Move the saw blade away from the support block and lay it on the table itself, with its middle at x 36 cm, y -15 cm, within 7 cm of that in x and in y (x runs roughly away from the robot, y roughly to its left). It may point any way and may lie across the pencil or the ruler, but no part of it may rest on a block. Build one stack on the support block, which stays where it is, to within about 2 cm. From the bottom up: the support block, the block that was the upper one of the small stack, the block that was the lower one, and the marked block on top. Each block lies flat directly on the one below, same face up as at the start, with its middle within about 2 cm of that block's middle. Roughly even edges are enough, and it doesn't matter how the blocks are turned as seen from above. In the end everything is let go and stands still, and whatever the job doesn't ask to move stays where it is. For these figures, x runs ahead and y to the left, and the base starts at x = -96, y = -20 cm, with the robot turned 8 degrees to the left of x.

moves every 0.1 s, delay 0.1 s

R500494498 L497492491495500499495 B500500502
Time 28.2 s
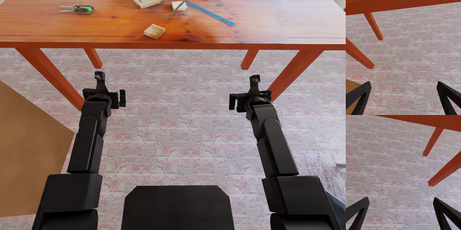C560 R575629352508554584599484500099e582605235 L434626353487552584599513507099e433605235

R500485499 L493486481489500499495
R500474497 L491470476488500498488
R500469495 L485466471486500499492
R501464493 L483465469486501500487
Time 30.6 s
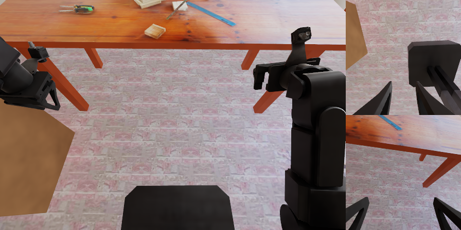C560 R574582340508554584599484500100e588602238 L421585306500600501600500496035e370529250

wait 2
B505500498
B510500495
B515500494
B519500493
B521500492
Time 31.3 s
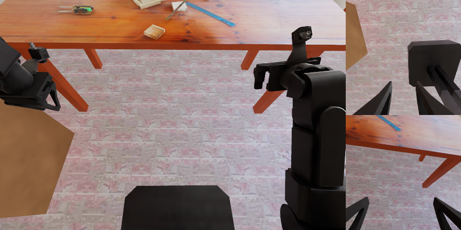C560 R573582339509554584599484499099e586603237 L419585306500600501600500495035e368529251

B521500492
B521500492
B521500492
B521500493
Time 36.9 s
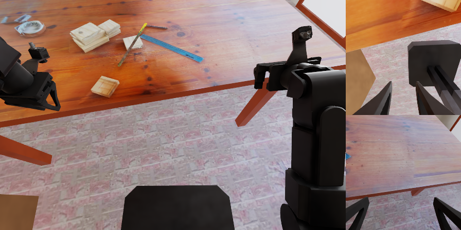C560 R576587339509554584599484500099e589608238 L422591305500600501600500496035e371535250

B522499492
B522499492
B522499492
B521499493
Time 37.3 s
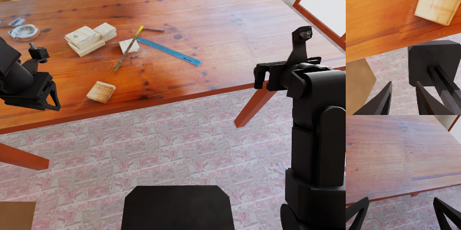C560 R575583339509554584599484499099e588604237 L421586306500600501600500495035e370530251

B521499493
B521500493
B521500492
B521500492
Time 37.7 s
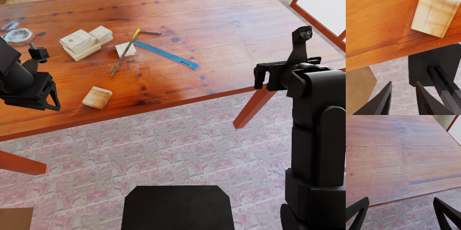C559 R574581339509554584599484500099e587602237 L420584306500600501600500496035e369528250

B521499492
B521499492
B521499492
B522499492
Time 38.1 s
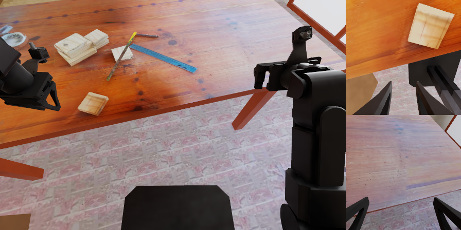C561 R572586338509554584599484500099e585607237 L418589305500600501600500496035e367533249

B522499492
B522499493
B521499493
B521499492
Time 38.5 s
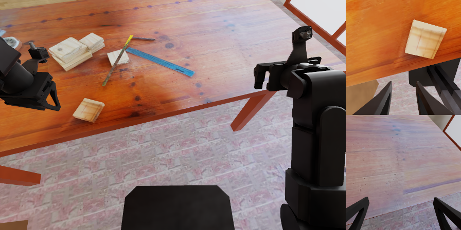C560 R574583339510554584599484499099e586604237 L420586306500600501600500495035e368530251

B521500492
B521500492
B521500492
B521499493
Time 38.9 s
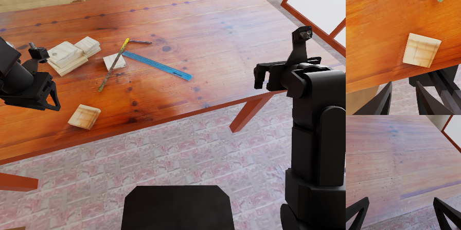C560 R572586339507554584599484502099e587607237 L418589302500600501600500498035e368533246

B521499493
B521499492
B522499492
B522499492
